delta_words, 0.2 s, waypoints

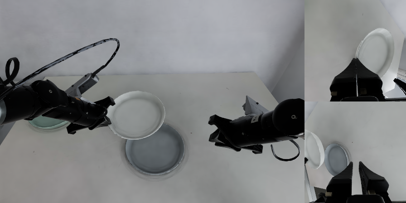R 164 416 267, -38 85 37, 83 49 -27, 18. L -142 415 332, 35 84 41, 82 -49 30, 3. Camera 507, -1 71 71, 100 2 0

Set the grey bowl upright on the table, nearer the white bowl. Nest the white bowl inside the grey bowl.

R right 0 tipaway 0 close 1 L right 23 down 5 near 22 tipaway 1 cw 5 tipleft 1 close 3
